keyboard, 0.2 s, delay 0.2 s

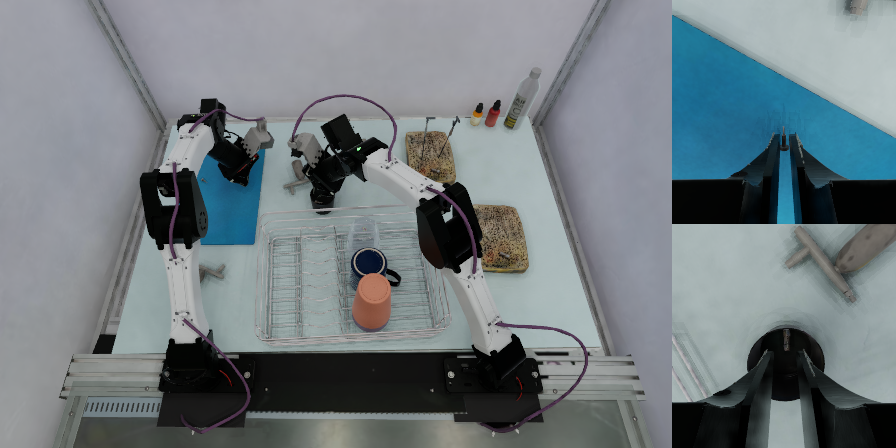R -71 877 626, -65 72 24, 37 2 93, 17. L -273 910 684, 40 89 21, 50 -2 -87, 6. Camera 952, -2 86 51, 100 3 0

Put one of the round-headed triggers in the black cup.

R> d48 r17 s20 k1 q1 l3 x1 L> d37 r30 s8 q6 j1 x6
